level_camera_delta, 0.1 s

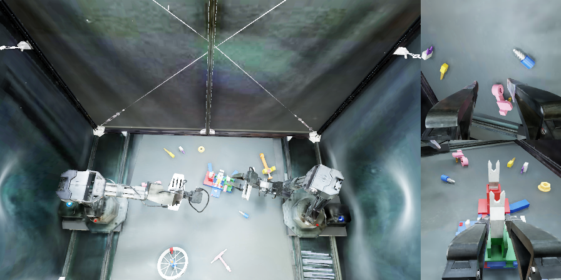R 121 1172 343, -92 27 27, 29 0 96, 16. L -124 1147 299, 0 92 40, -16 39 -91, 37. Camera 1269, 2 90 43, 100 -3 0

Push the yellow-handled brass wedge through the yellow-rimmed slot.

R500500500500500500484 L481504512506480498501
